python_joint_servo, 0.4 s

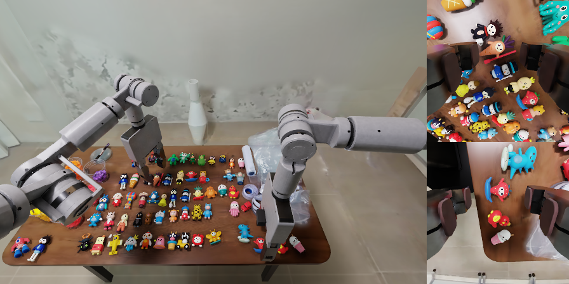R joints -5 77 -4 -92 85 86 -7, 347 -170 63, 0 0 -100, 100 -8 0, 101. L joints -145 -97 128 -54 -27 101 -98, 652 272 56, 2 0 -100, 87 -48 2, 80. Torso joints 309. Base. Camera 60 1 796, 73 0 -68, 0 -100 -1
right.servo_j([-0.088, 1.349, -0.061, -1.609, 1.489, 1.498, -0.130])
right.gripper.move(0.101)
left.servo_j([-2.530, -1.694, 2.235, -0.939, -0.470, 1.765, -1.712])
left.gripper.move(0.080)
torso.move(0.309)
base.move(0.000, 0.000, 0.000)

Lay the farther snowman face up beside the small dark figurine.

left.servo_j([-2.552, -1.794, 2.197, -0.850, -0.404, 1.762, -1.997])
